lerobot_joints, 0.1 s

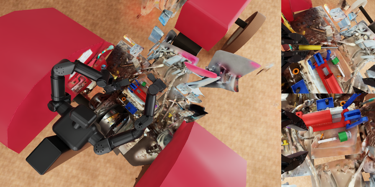R joints -101 -29 102 -61 -14 42 87, 588 -246 241, -7 -1 -100, 98 -18 -6, 65. L joints 45 161 58 -110 163 29 57, 454 17 299, 46 2 -89, -46 -85 -26, 16. Camera 324 -289 1586, 12 10 -99, 66 -76 0
{"right_j1.pos": -101.3, "right_j2.pos": -28.9, "right_j3.pos": 101.7, "right_j4.pos": -61.4, "right_j5.pos": -13.7, "right_j6.pos": 41.8, "right_j7.pos": 86.9, "right_grip.pos": 63, "left_j1.pos": 45.2, "left_j2.pos": 160.6, "left_j3.pos": 57.9, "left_j4.pos": -110.3, "left_j5.pos": 162.7, "left_j6.pos": 28.9, "left_j7.pos": 56.6, "left_grip.pos": 16}

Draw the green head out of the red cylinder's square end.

{"right_j1.pos": -101.3, "right_j2.pos": -28.9, "right_j3.pos": 101.7, "right_j4.pos": -61.4, "right_j5.pos": -13.7, "right_j6.pos": 41.8, "right_j7.pos": 86.9, "right_grip.pos": 64, "left_j1.pos": 46.8, "left_j2.pos": 159.4, "left_j3.pos": 58.1, "left_j4.pos": -117.3, "left_j5.pos": 164.5, "left_j6.pos": 16.2, "left_j7.pos": 66.1, "left_grip.pos": 0}
